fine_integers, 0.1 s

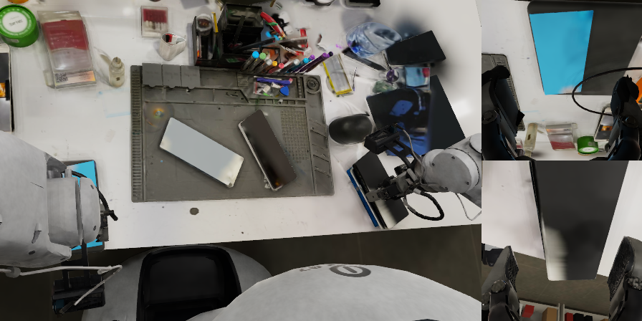R 274 -376 58, -1 1 -100, 42 -91 -1, 92. L 210 272 124, 0 0 -100, -9 100 0, 89. Camera 154 199 856, 22 -28 -93, -6 -96 28
27437,-37603,5818,-30580,-6789,89,9169,21026,27242,12447,-1434,31349,-23,8881

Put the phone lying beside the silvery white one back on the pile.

28862,-35126,7631,-30621,-6715,-59,9190,21035,27234,12444,-1430,31348,-22,8977
